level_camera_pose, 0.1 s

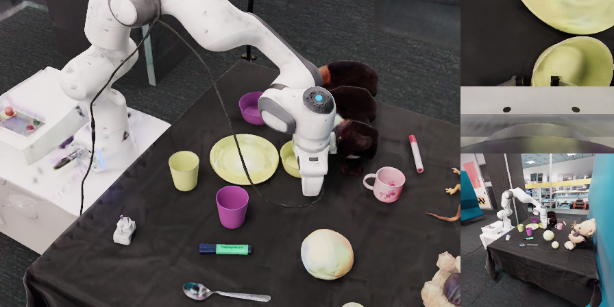R 193 949 958, 0 98 22, -1 -22 98, 39. Camera 982, 0 68 73, 100 0 0
R548737489500598522499478598039

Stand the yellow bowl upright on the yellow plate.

R548737489500598522499478598040
